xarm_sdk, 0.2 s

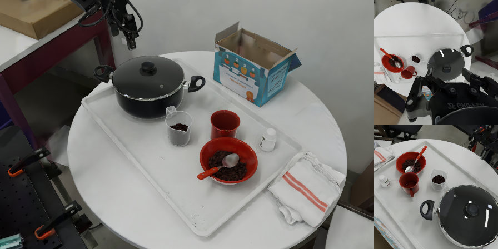R 520 147 287, 8 0 -100, 1 100 1, 84. Camera 197 -524 711, 44 54 -72, 78 -62 2
arm.set_servo_cartesian([520.2, 147.3, 286.7, 179.7, 4.5, 179.6])
arm.set_gripper_position(850)

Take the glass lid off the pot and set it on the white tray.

arm.set_servo_cartesian([562.2, 162.0, 270.0, 179.8, 4.8, 179.1])
